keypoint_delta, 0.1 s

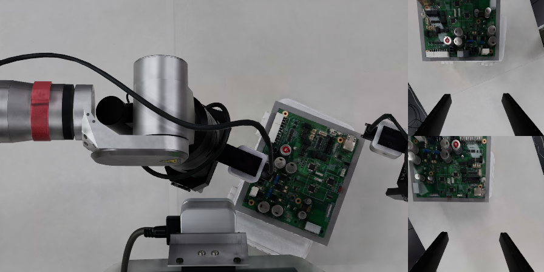R 312 964 103, -25 96 8, 37 2 93, 86. L 4 960 116, 24 97 -10, -37 0 -93, 87. Camera 1175, 0 99 15, 100 0 0

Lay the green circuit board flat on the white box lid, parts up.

R501497502500501498504500506 L498497501500501506496500497
